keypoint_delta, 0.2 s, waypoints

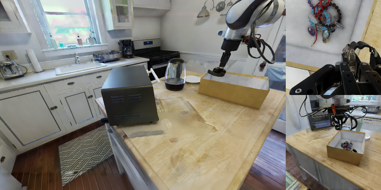R 444 206 661, -4 99 15, -56 10 -82, 14. Camera 382, -3 47 88, 100 6 0

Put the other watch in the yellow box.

R522508537497501488512498511
